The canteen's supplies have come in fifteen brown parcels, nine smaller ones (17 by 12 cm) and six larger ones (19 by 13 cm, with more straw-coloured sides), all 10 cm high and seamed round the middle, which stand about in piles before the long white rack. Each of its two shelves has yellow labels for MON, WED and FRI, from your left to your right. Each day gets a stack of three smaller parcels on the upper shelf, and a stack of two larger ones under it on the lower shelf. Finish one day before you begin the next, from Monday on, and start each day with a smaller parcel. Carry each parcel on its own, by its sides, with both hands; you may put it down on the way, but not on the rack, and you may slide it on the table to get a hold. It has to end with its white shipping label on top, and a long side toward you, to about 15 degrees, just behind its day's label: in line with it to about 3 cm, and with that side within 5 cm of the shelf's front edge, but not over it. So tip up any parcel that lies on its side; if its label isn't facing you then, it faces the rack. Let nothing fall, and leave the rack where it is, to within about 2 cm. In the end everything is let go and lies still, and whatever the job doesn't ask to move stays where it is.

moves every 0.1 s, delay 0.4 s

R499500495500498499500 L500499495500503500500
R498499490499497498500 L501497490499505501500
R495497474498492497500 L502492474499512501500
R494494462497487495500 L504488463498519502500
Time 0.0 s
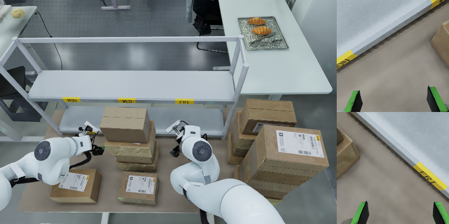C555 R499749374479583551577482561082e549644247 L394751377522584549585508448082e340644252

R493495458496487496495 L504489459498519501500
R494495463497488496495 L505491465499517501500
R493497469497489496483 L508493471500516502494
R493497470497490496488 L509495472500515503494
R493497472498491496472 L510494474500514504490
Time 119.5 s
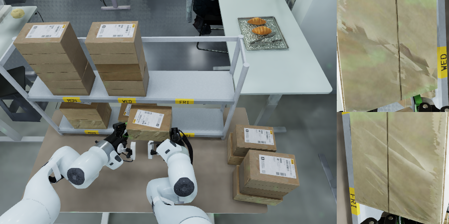C555 R488723380487545588502411546000e522650235 L437724384534548581497587450042e377651246

R462505532 L491502530
R464505532 L493502531500502499500
R466504532 L495501529
R472506524 L501503522501501499500
R475506519500497500499 L505504516
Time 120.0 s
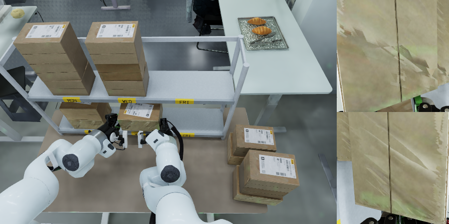C555 R476726395486541590502409542000e508654251 L425727400531548582497587450042e375650260

R480506511500497500499 L509504510
R481506508 L510503507500503498500
R483506502 L512503502500503499500
R485507500 L513503499501503499500
R487503497 L516500497501502498500
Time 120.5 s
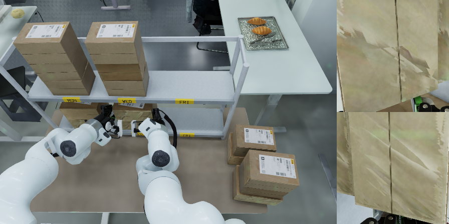C555 R468729410485541590502409542000e499660262 L417729414529548583498587450042e373652274

R487500497 L516498496501502498500
R493500496 L509497496
R499500496 L503497496500503499500
R503500496 L499498496500503499500
R505500497 L495498497
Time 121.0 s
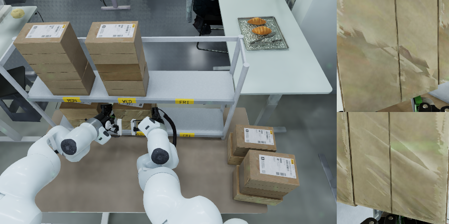C555 R467731413485541590502409542000e498662266 L416732416529548583498587451042e374653277

R507501499 L494500498
R508502499 L494502498
R505501499e499500498 L496501498
R502501499e498501497 L499501498
R501502499 L501501498
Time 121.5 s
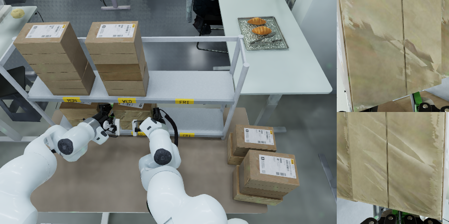C555 R468731412483541590502409542000e501660267 L414731416531548582497587451042e372652278

R502502500 L500502498
R502502500 L500502499
R501502500 L500502499
R501501500
hold
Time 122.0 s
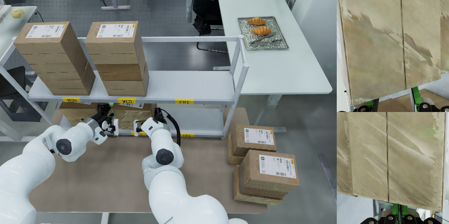C555 R469731412483541590502409542000e501660266 L413731416531547582497587451042e371652278

hold
hold
hold
R505500497499500500499 L498499495
R510500494497501500499 L495499491499499500500
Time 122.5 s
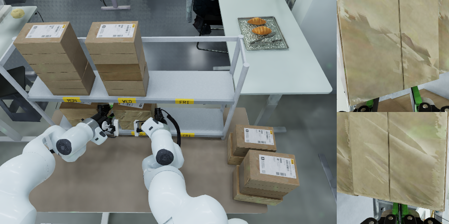C555 R470731412483541590502409542000e501660266 L413731416531548582497587451042e370652278

R516501489495502501499 L492499485498498501500
R517500487494502501499 L491500483497498502500
R520501486493502500499 L493500482497498502500
R522501485492503500499 L493500482497498501500
R525499484491504500499 L496499480498498501500
R527499482491504500499 L498499478497499501500
R531499480489504500499 L502498477
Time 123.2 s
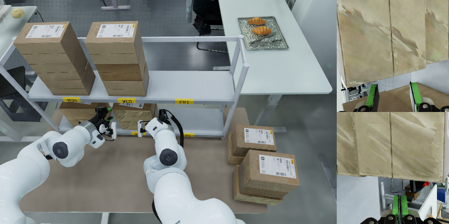C555 R477731407486547587504413548000e507655261 L410731409529551581497585448042e366649272

R534499479488504500499 L507497476498500501500
R536496479487504499499 L514498476
R537494479487504499499 L518497477499501500500
R544490477485504499499e518498468 L531497476499503498500e503501481
R551488475483503499499e519498471 L540497474499504497500
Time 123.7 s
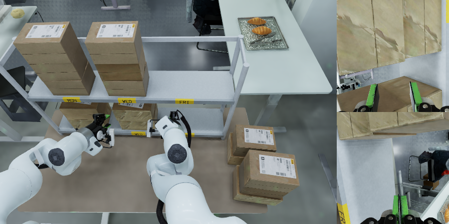C555 R490731399491560579509421561000e514651251 L410731399528554579497583444042e364647262

R560484475482502500499 L553495472499506496500
R560480475482501502499 L559492472500507495500
R560476476483499504514 L563490472500508495500
R561475477485498505508 L562490473499509495500
R560475476488497506512 L564488472499509494500
